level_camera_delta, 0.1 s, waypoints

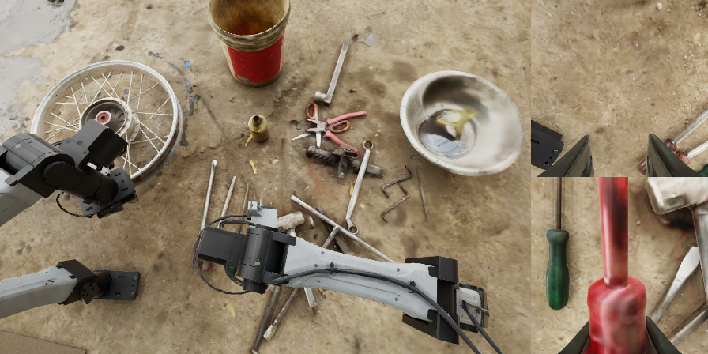R -21 616 20, -4 100 5, 100 4 -2, 27. L -334 579 135, -1 100 -2, 84 1 54, 35. Camera 722, -2 95 32, 100 2 0

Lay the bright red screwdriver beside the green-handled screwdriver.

R470575495503519500473 L500500500500500499501
